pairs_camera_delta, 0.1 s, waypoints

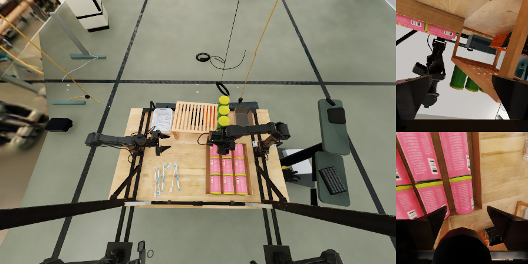R 134 101 918, -18 43 89, -97 -23 -9, 80. L -201 68 929, 97 -4 25, -19 -76 63, 80. Camera 1014, -1 -41 -91

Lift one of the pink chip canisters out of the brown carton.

R: position x=-9 y=-1 z=+22 rotation rx=+2.3 ry=+4.8 rz=-9.7
